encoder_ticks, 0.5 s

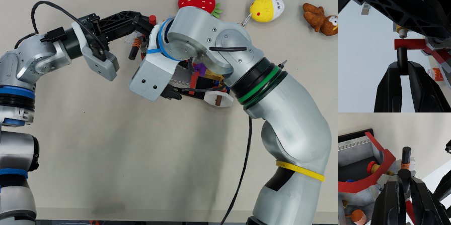R joints -111 -39 72 27 1 -22 70, 376 -5 220, 41 38 -83, 22 84 50, 13. L joints -72 45 -24 50 31 -60 -14, 418 18 250, 45 -89 0, 0 0 -100, 11. Camera 80 -42 663, 36 0 -93, 0 -100 0
783,1607,2865,2353,2061,1801,2845,13,1231,2565,1774,2622,2398,1362,1886,11

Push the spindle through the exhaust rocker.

783,1607,2865,2354,2060,1801,2845,9,1225,2562,1773,2636,2404,1355,1892,26
